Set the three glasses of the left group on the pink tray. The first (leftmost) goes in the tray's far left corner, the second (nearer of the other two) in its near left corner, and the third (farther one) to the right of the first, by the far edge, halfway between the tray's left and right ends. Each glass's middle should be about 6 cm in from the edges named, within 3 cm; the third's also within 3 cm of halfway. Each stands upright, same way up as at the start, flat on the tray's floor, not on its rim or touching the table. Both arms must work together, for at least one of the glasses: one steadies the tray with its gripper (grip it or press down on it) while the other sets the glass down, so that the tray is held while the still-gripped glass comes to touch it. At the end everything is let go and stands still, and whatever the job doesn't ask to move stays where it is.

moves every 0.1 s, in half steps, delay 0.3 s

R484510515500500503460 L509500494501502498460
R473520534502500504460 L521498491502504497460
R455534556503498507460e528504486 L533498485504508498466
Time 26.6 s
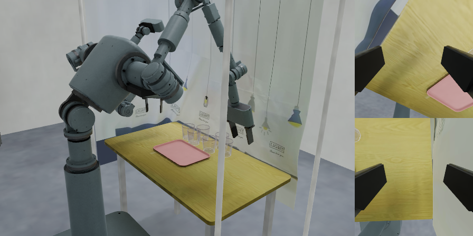C520 R572653601527595516557498418088e519498601 L460679775501600499597499477088e415658729

R441542568505498511460e541508480 L540498482505510496485e495500511
R427550583509498519460 L548498478506514495494e491502513
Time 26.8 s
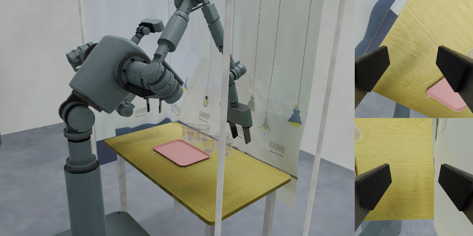C520 R569654604525595517557500418052e520498601 L462679774501600499597499476053e416658728

R421556586508498520478 L548500478507518493500
R420560587508496520500e547544517 L552502473509520491500
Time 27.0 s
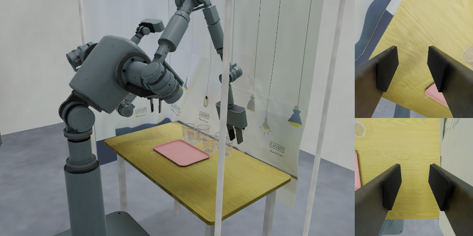C520 R564658609523596518558501419032e521499601 L466679772502600501596498474042e416658728

R420562587508496523500e555550515 L552502473509520491500
R420562587508496526500 L553504474510520493500e491504509
